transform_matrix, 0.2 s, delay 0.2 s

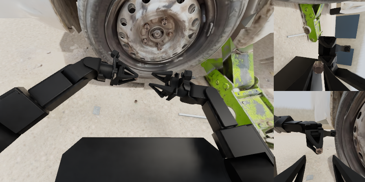R 498 -39 371, 24 94 25, 97 -26 2, 49. L 514 34 366, 0 -95 -31, -7 -31 95, 19. Base. Camera 220 25 761, 50 0 -87, 0 -100 0
right matrix: -0.084 0.966 0.243 0.498 -0.233 -0.257 0.938 -0.039 0.969 0.022 0.246 0.371; gripper: 0.049
left matrix: 0.997 -0.074 -0.001 0.514 -0.023 -0.306 -0.952 0.034 0.070 0.949 -0.307 0.366; gripper: 0.019
base: 0.000 0.000 0.000

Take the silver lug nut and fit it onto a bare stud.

right matrix: -0.080 0.967 0.244 0.501 -0.236 -0.256 0.937 -0.035 0.968 0.018 0.249 0.371; gripper: 0.050
left matrix: 0.998 -0.063 0.002 0.513 -0.014 -0.267 -0.964 0.025 0.061 0.962 -0.267 0.377; gripper: 0.007
